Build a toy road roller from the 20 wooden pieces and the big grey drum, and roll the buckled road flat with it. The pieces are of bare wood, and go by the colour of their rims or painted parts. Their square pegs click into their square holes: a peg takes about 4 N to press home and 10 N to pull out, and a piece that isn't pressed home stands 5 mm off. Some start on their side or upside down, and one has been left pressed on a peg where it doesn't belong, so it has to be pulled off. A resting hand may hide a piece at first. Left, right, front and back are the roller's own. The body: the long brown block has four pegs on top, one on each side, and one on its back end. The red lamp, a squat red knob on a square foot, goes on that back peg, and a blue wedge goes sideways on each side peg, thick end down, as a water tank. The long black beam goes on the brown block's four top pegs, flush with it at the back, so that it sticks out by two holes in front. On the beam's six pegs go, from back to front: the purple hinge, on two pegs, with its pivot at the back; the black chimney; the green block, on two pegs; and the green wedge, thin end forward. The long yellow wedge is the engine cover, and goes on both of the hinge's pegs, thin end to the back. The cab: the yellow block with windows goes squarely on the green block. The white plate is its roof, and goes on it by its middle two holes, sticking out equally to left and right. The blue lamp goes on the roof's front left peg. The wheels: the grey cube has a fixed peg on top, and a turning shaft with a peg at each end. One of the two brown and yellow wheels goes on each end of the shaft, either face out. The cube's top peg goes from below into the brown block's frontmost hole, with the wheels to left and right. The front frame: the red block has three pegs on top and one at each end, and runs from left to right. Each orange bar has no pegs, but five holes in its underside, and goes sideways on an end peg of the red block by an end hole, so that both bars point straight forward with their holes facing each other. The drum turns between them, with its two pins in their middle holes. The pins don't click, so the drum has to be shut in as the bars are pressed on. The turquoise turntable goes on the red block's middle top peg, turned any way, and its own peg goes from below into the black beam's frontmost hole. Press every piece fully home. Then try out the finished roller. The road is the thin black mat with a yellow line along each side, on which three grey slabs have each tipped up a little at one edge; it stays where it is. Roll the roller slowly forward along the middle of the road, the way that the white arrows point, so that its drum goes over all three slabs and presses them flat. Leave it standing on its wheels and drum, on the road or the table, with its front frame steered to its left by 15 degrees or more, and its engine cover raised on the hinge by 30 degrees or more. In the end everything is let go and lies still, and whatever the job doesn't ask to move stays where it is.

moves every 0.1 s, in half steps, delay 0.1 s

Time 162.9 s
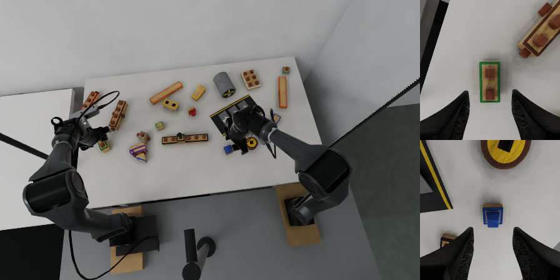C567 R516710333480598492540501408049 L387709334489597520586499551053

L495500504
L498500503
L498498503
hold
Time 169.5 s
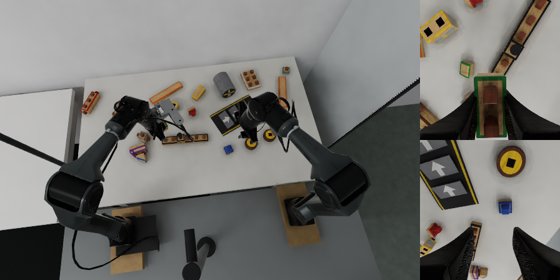C567 R522691340474596503530511405049 L449693342506598517557511419031

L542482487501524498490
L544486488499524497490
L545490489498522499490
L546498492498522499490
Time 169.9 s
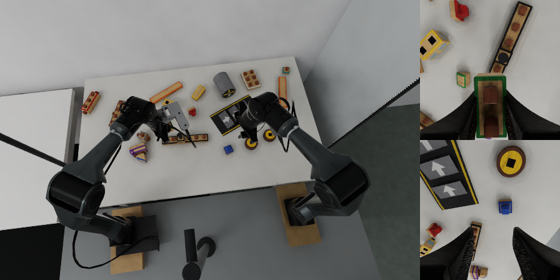C567 R522691340474596503530511405049 L455692341507598518546512412031

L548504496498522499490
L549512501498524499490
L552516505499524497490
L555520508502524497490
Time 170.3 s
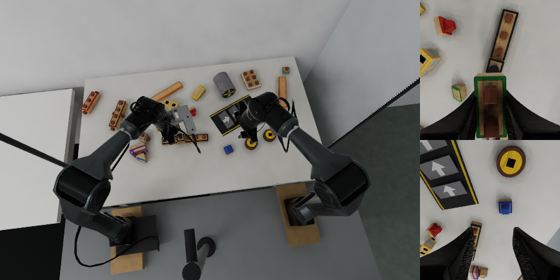C567 R522691340474596503530511405049 L461695341508599515535511407031

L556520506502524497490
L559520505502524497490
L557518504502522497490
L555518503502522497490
